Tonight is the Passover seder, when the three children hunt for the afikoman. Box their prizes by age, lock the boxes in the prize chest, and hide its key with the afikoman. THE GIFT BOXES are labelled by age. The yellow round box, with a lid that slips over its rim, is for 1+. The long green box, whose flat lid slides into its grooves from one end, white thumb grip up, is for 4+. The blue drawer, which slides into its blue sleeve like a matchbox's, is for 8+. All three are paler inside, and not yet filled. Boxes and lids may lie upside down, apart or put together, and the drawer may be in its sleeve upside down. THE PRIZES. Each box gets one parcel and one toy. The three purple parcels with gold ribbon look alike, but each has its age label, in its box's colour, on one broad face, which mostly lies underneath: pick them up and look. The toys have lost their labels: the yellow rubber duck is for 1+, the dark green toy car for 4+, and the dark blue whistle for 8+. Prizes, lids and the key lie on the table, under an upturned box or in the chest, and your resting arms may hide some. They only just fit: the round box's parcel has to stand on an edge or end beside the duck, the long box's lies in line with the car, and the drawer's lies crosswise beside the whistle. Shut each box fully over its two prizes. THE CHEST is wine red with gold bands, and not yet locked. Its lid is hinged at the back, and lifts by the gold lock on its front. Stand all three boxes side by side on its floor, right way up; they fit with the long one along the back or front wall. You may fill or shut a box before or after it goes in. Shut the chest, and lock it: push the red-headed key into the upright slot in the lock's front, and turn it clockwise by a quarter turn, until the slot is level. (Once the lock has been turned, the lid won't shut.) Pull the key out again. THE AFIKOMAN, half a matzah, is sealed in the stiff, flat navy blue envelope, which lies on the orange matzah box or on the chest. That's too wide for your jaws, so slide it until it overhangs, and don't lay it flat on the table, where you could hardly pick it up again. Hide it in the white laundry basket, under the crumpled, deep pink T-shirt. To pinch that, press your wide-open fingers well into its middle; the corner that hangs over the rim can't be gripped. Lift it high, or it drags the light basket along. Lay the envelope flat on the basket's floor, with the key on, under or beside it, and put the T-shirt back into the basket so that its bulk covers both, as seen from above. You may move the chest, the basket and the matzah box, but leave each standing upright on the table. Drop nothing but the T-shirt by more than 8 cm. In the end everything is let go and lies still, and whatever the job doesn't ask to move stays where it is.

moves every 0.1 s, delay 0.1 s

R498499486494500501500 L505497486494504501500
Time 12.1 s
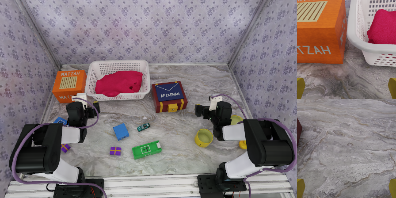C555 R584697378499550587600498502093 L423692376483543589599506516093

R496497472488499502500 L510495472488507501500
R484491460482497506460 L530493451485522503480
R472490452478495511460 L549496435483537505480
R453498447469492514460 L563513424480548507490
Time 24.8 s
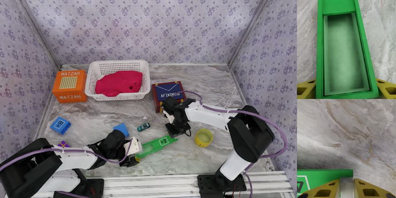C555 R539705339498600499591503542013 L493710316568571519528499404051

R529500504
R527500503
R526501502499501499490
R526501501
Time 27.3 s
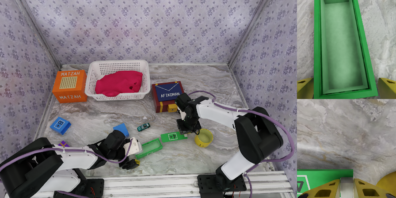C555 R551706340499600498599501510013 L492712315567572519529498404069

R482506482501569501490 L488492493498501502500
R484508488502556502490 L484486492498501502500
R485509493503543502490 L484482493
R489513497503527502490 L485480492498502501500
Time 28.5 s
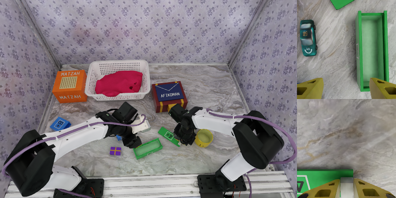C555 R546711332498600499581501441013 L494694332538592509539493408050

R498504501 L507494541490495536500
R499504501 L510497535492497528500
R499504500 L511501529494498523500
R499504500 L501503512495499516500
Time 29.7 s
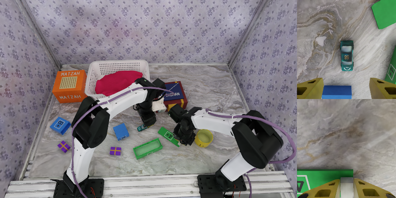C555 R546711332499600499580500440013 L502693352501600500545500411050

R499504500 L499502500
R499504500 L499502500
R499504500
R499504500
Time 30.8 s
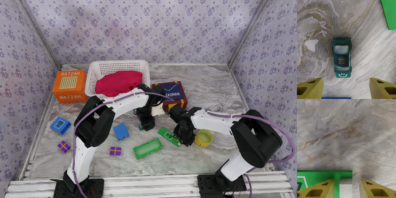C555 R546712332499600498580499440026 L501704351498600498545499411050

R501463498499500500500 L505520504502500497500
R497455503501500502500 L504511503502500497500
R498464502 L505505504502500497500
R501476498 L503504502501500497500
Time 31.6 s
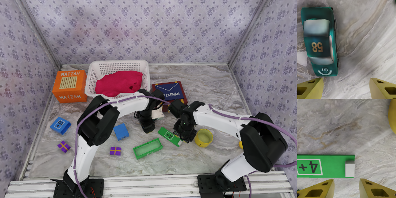C555 R545703333499600499580500440026 L502711352499600499545500411050

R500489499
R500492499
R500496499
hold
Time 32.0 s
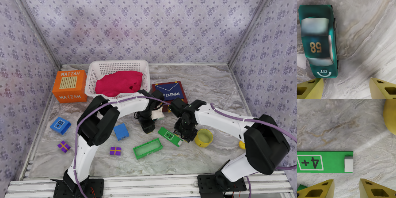C555 R546700333499600499580500440026 L502712352499600500545500411050

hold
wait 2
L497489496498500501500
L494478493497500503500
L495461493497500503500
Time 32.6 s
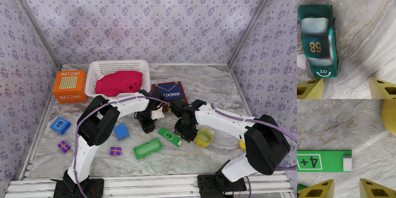C555 R546699332499600498580500440026 L502712352499600499545500411050

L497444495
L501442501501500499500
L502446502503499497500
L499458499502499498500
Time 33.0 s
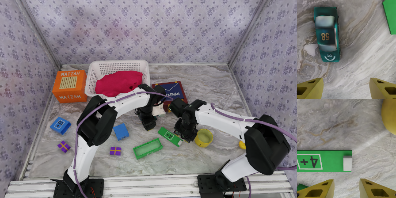C555 R546699332499600498580500440026 L502704352498600497545499411050

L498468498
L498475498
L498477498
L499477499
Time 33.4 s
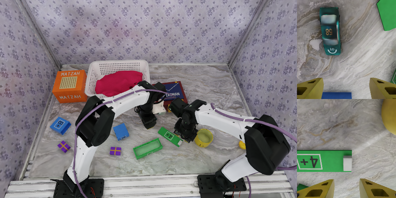C555 R546699332499600498580500440026 L502699352498600498545499411050

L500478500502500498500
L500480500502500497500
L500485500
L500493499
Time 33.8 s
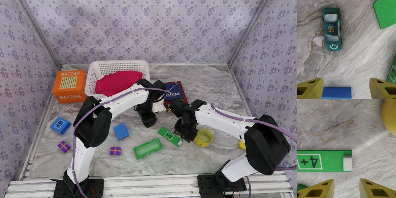C555 R546699332499600498580500440026 L502694352499600499545499411050

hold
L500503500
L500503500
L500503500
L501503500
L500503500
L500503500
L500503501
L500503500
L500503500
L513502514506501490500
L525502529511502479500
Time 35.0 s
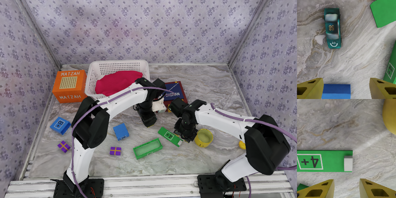C555 R546699332499600499580500440026 L502693352501600499545499411050

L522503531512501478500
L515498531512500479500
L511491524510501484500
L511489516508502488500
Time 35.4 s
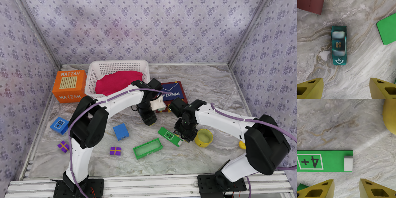C555 R546699333499600499580500440026 L505697357514599504547497412050

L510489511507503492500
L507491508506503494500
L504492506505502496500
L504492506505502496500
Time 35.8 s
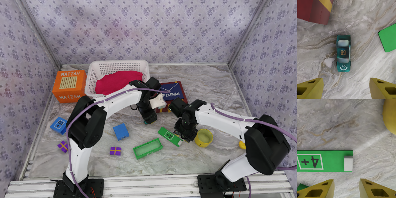C555 R546699333499600499580500440026 L506696359519598507547498412050

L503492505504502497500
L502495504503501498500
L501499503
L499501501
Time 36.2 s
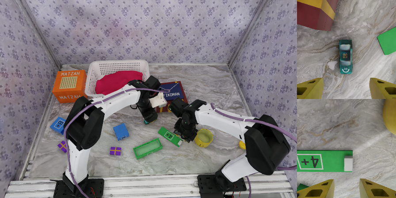C555 R546699333499600499580500440026 L508694360522597511545500411050

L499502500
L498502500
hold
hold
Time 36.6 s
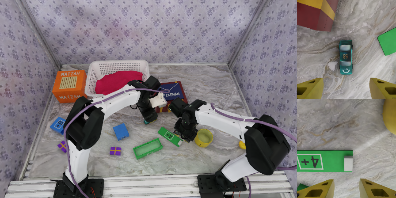C555 R546699333499600499580500440026 L507694360523597511545500411050

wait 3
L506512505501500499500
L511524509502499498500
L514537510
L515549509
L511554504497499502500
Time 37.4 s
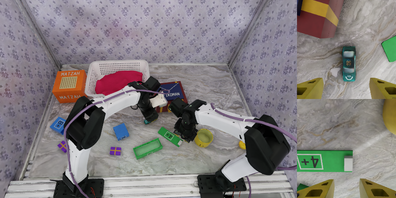C555 R546699333499600499580500440026 L509695362525596514545502411050

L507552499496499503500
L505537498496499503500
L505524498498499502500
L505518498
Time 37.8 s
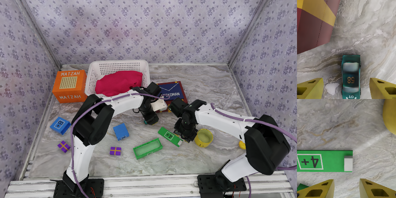C555 R546699333499600499580500440026 L510707364524596513545501411050

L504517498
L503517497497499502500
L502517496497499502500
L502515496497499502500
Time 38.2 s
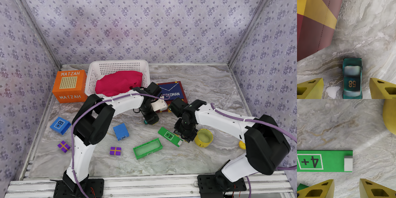C555 R546699333499600499580500440026 L511708364524596514545501411050

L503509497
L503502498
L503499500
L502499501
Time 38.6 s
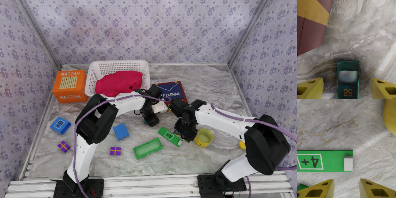C555 R546699333499600499580500440026 L511712363522597511546499411050

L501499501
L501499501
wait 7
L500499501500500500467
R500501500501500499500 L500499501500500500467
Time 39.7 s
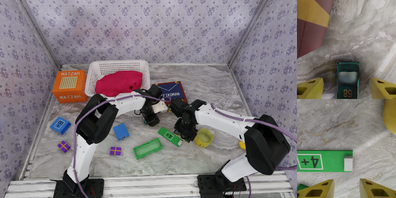C555 R546700333499600499580500440026 L511712363523597511546500411042

L500500500500500500483
L499500500500500500492
L499487499500500500492
L499474498499500500492
L498462486502500496490
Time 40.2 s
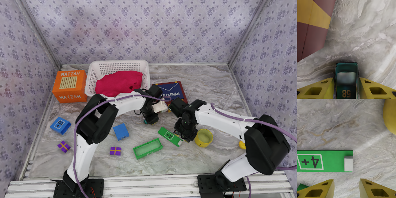C555 R546700333499600499580500440026 L512711364523597512546500411025

L497454472505500491490
R500493511501493500519 L489457447506501487490
R500485523502486500519 L489458434509501482490
R497471547506479500510 L488466429509501480490
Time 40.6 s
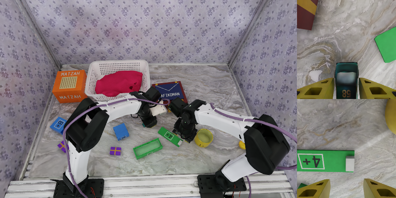C555 R544699334498600500581501442040 L508704352527595513545500411025

R498461562508475500500 L488472428509501479490
R499458571510473497500 L491477438508501480490
R500460573511472495500 L494479447507501482490
R500469575512471492500 L498491469505500486490
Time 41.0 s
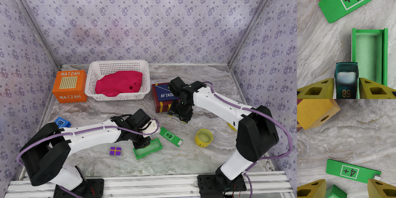C555 R538686356492599512591512460045 L502698327540590517540500409025

R500476578513470491500 L498505484504499491490
R500486581513471489500 L498507498503498495490
R500494583514471488500 L500502501503498496490
R500502582514473487500 L503495504503498496490
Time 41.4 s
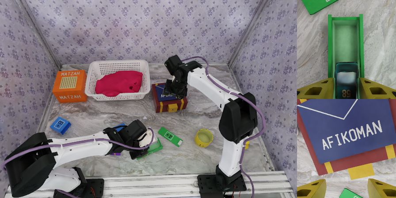C555 R533679384490596525598513488045 L501700319545588518539498408025

R500507580513475487500 L502495503503499496490
R501506566511481489500 L501497502503499497490
R503504552509487492500 L500497503503499497490
R507501528505493494500 L499497502502499498490
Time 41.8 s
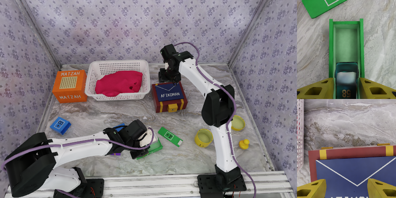C555 R529681408490593536599506511045 L502700320547586519540499408025

R509499514503496495500 L499496501
R511499505501498496500 L500495502
R511500504501499496500 L500496501
R510500504501500497500 L499498501
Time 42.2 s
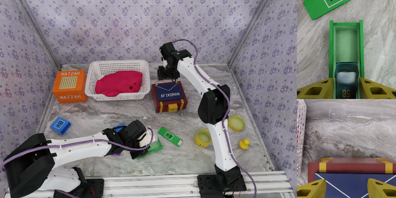C555 R528681412490592538599504516045 L502699320548586520540499408025

R510500504
R509500503
R507500503
R503500501
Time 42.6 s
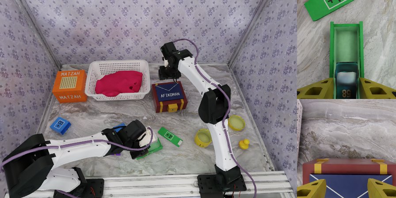C555 R530681412492592539599502516045 L502699320548585520540499408025

hold
hold
hold
L501504501501500499490
L502507501
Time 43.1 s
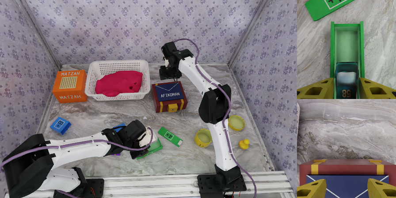C555 R531681413493592539599501516045 L502699320548585520540499408025

L501511500
L501513500500500500490
L501511500
L502508501
